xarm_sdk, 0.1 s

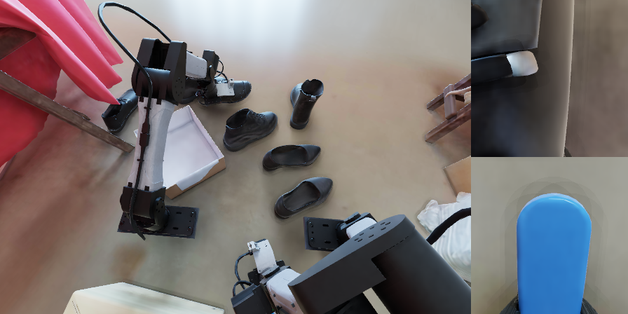R -111 -56 26, 7 4 -100, 39 -92 -1, 22. L 542 183 48, 34 -2 -94, -91 -26 -33, 8. Camera -77 14 714, 46 7 -89, 9 -100 -3
right.set_servo_cartesian([-111.4, -56.2, 26.1, -179.3, -4.7, 23.0])
right.set_gripper_position(197)
left.set_servo_cartesian([541.8, 183.3, 47.7, -160.7, -6.2, -76.1])
left.set_gripper_position(72)

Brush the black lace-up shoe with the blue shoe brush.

right.set_servo_cartesian([-108.9, -60.3, 28.4, -180.7, -4.9, 22.1])
right.set_gripper_position(0)
left.set_servo_cartesian([548.0, 184.0, 51.7, -158.9, -6.8, -75.3])
left.set_gripper_position(0)
